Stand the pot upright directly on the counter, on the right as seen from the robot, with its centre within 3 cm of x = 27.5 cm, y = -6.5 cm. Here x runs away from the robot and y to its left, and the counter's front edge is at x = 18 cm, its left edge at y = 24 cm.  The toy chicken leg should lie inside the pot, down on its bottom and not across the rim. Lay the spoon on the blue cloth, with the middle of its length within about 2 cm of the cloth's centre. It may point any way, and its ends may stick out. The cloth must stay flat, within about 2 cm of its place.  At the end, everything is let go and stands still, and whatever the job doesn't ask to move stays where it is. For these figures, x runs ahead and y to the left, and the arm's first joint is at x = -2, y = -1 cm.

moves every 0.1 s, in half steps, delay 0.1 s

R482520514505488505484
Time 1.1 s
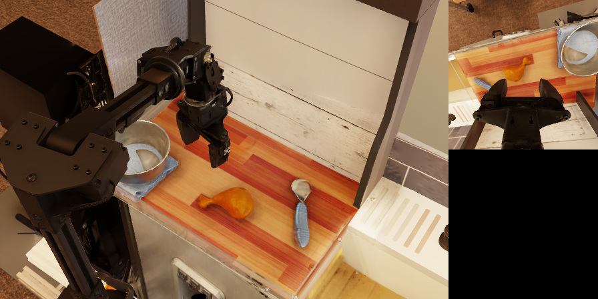C549 R496658386505600498436505576052

R465538526507480509484
R473532523505484505491
R466538522501480508500
R464542533505474511500
R470534520501482510500
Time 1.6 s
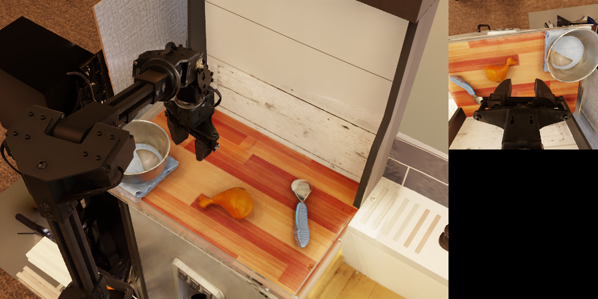C549 R490664393499600506425495566037

R476530517501486508500
R474528519503482508500
R474528519501484508500
R480524515501488506500
R486518514501490506500
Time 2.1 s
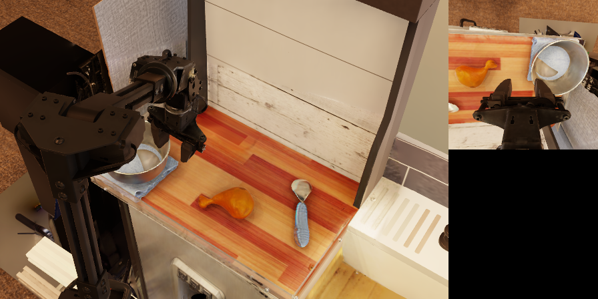C549 R483671397490599507417488554037

R488514514500490504500
R489514509500492502500
R489510509502494504500
R491510509502494504500
R491510511502496502500
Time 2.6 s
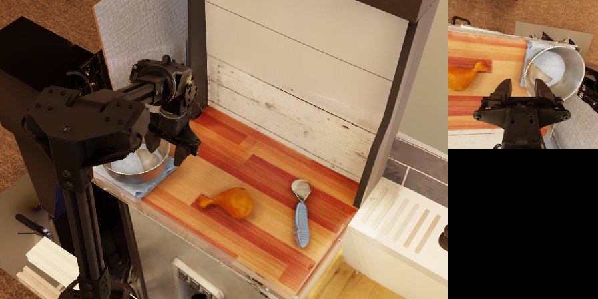C549 R480674399485599505413484547037

R491508509500496502500
R495504507
R499500506
R500498504
R500498504
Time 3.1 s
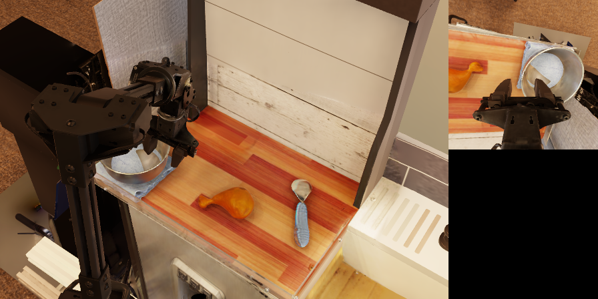C549 R479676399484599505412483545037

R500500504
R500498504
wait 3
R496522498
R494542497
R494540499
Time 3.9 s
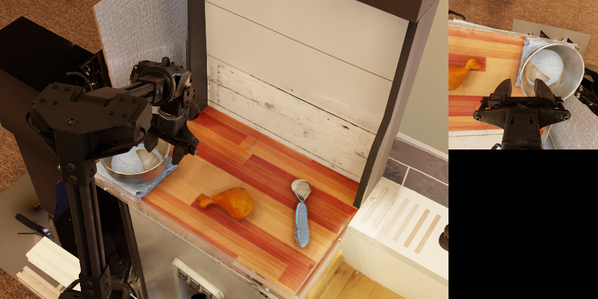C549 R479677402485598508412483545037

R494528501
R496520498
R498512498
R498506496498498500463
R500504496500500500463
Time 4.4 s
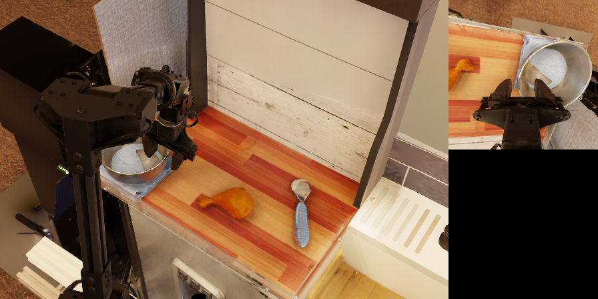C549 R478682403484598508412483545029

R500504496500500500478
R496502498500502502495
R496502498
R496502498
R497488492
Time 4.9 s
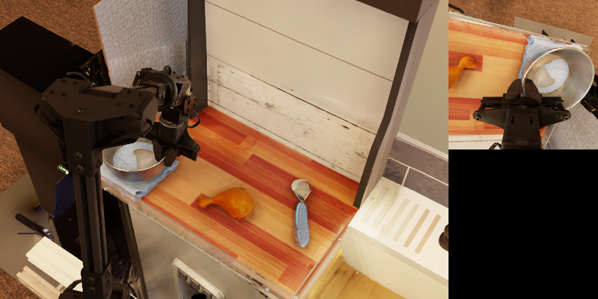C549 R479682402485599507410483541005

R500472484
R501456478
R505446471
R508462479
R508482487
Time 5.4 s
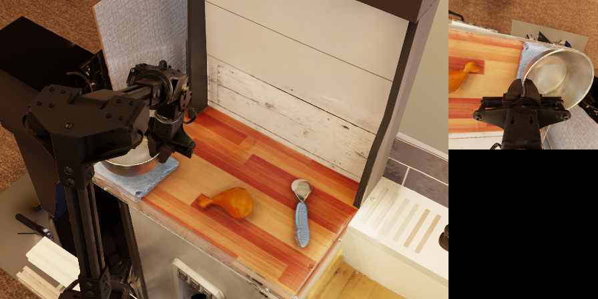C549 R477676400483598508412481543004

R507496491
R507498491
R509496491
R509496491
R505498493
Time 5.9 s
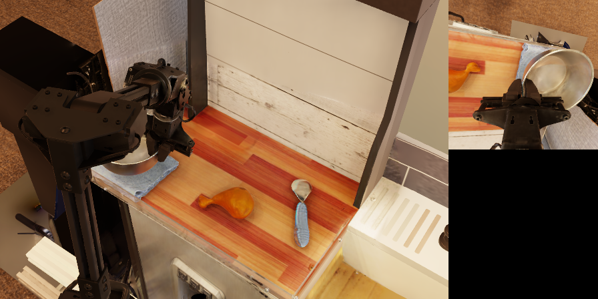C549 R477675399483598508412481543004

R505498495
R504500498
hold
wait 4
R529504505
R556508511
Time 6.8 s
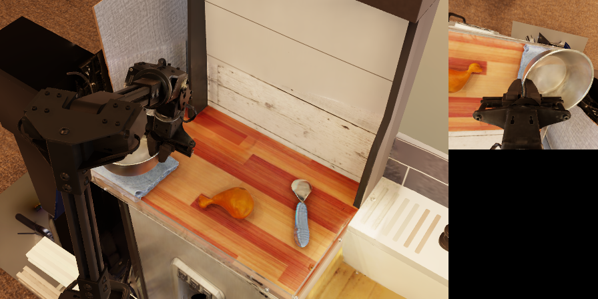C549 R478675398483598507411482543004

R576514511
R580514510
R569512508
R567512508
R574512509
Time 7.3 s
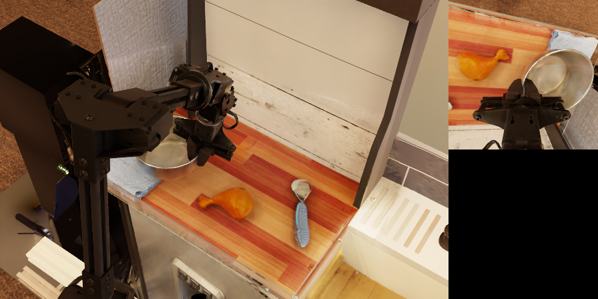C549 R494677399483598507412482543004

R571512507
R573512507
R573512507
R569514508
R557516507
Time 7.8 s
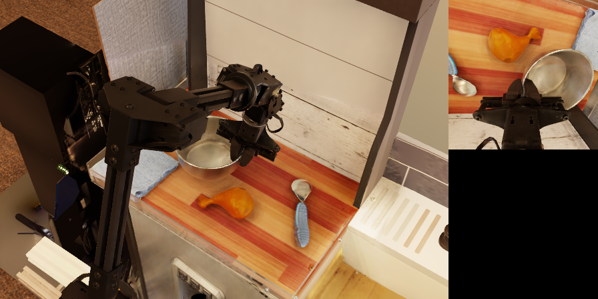C549 R510680400483598507412482543004

R547514506
R537514504
R531510504
R525508505
R519506504
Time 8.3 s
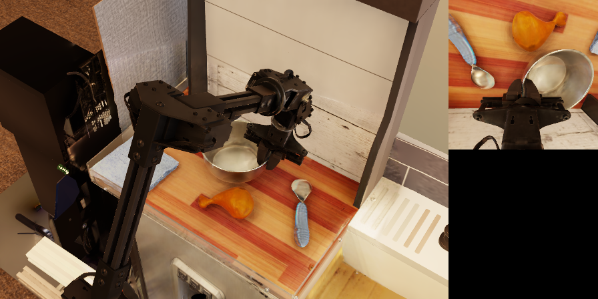C549 R520683401483598507412482544004

R513508505
R513510505
R513514505
R515514504
R515512504
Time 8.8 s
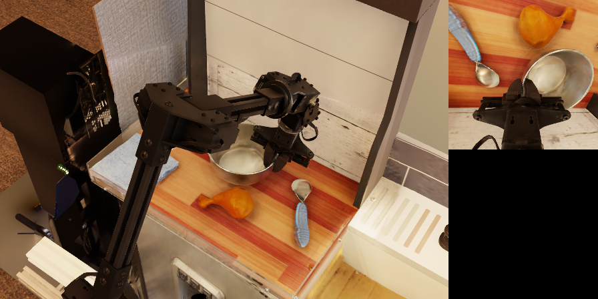C549 R522684401483598507412482544004

R510510503500500498525
R506508501500500498525
R504508502500500500517
R504504503
R504504503
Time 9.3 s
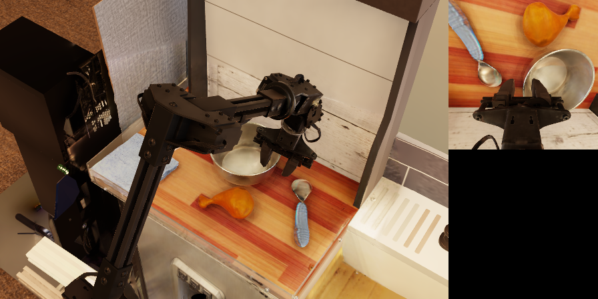C549 R523685401483598506412482543027

R502502504
hold
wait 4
R500464496497490494500
R497426492497478490500
R506440467497472490500
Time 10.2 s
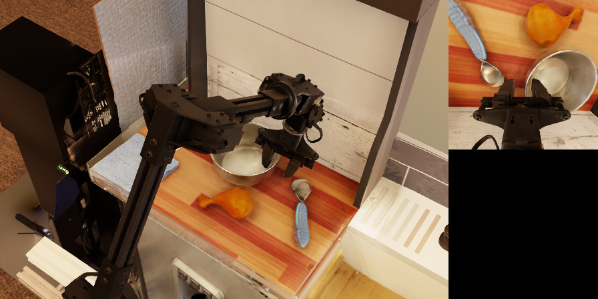C549 R524683400484599503410484540027

R518458447500470486500
R516482446497478490500
R515506444495484495511
R516522448497484492511
R512524452499486494506
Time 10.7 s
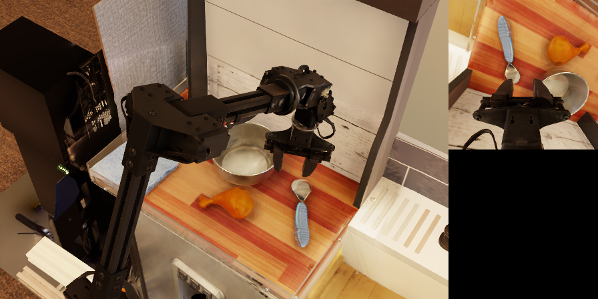C549 R528676390493600501402493518034

R511520460499488494500
R507512473500494496500
R502512480500494498500
R502514484500492498500
R502514486498494496500
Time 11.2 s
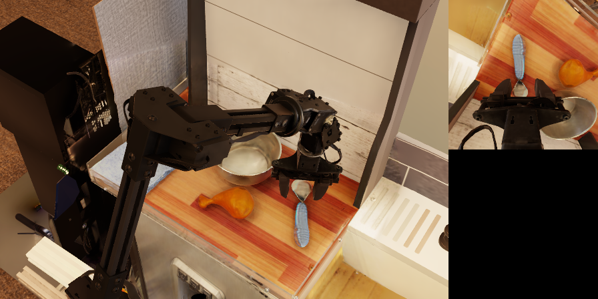C549 R531681383497600500400496509038

R502514486500496496500
R498514486500494498500
R498516486
R501516488498496498500
R501512488
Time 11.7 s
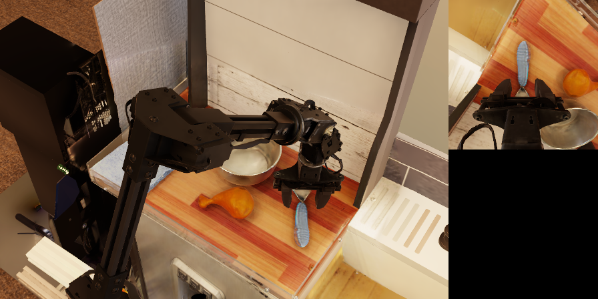C549 R532683381499600500400499504038

R497506492
R498504496
R498502496
R497502494
R498502496
R496502497
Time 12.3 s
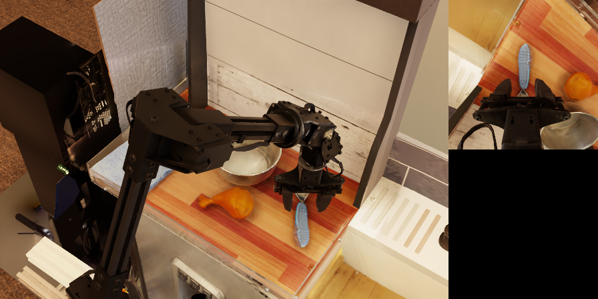C549 R532684380500600500400500503038

hold
hold
hold
hold
R500518500
R500534500
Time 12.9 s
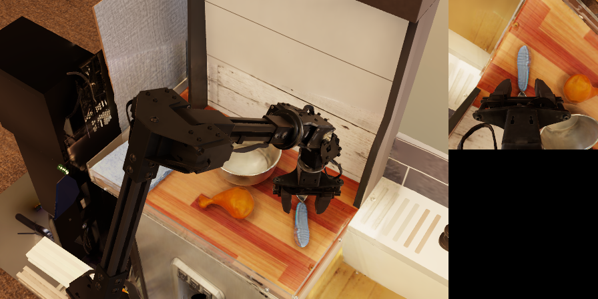C549 R532684380500600500400500503038

R500532498
R496530497
R498518498
R498510498
R498506500500498500462
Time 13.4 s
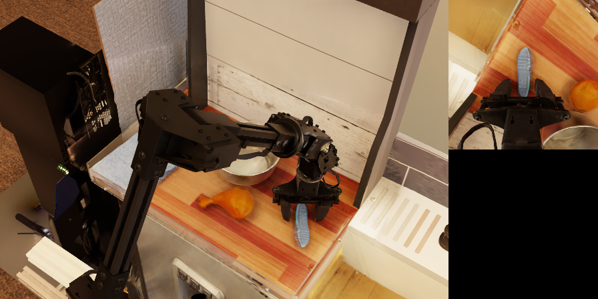C549 R532690380501600500400501503038

R498504500500498500462
R500502500500500502477
R500502498500500502482
R498502500500500500482
R500502500500500500482
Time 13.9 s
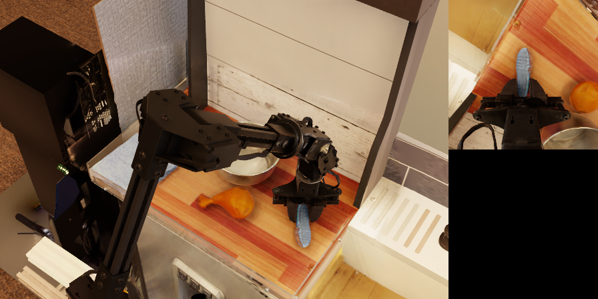C549 R532690380501600500400501502019

R500486500
R500468500
R500452500
R500440500
R502454502
R502478504
R502490504
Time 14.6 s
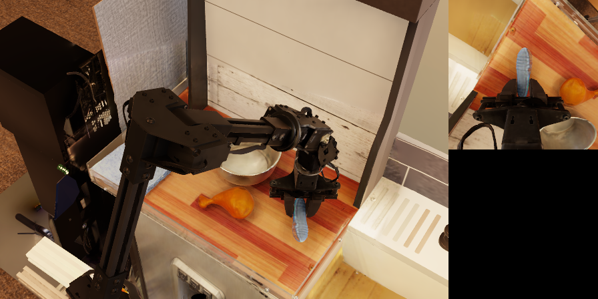C549 R530684378498600498400498503019

R502492504
R502490504
R502490504
R502492502
R502494502
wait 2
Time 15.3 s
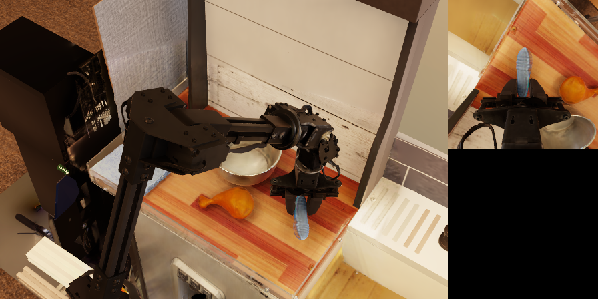C549 R531683379499600499400499502019

hold
R487472510500514500490
R474448515500528500490
R455450526502532498490
R437464532502532498490
R449484524500516500490
R446498521500514502490
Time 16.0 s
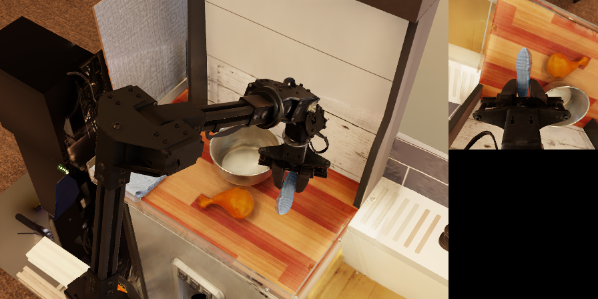C549 R525672383501600501404501527019

R430508521498528502490
R444508519498516502490
R442508523500514500490
R432510524500528500490
R444510519500516500490
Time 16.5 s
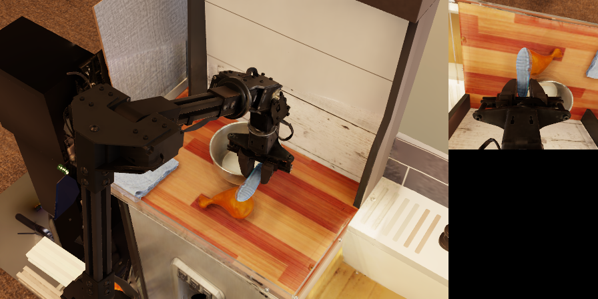C549 R513673387499600499413500549019

R442510521500514500490
R435512526500528500490
R444510521500518500490
R442510521500516500490
R432510522500526500490
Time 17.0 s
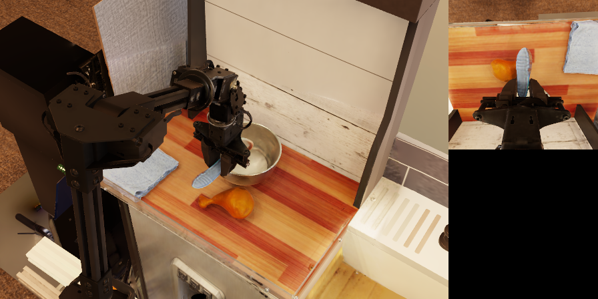C549 R500674392499600499424500565019

R444512519500516500490
R440510519500516500490
R432512522500528500490
R444512517500514500490
R440514517500514500490
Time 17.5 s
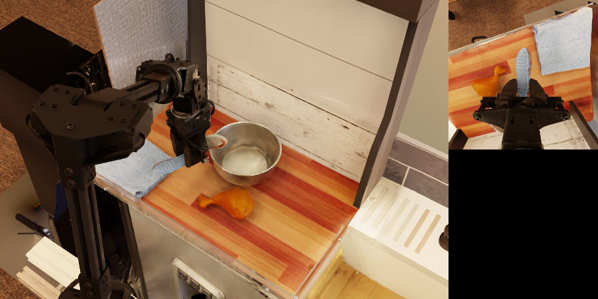C549 R487674397499600499441500581019

R432514522500528500490
R444512517500518500490
R442518519500516500490
R438524522500524500490
R448522516500516500490
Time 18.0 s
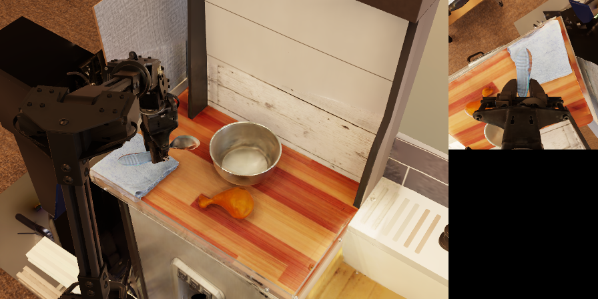C549 R475677400499600498462501592019

R456526515502512500490
R465532514502516500490
R469534510500514500490
R473526509500510500490
R477520509500508500490
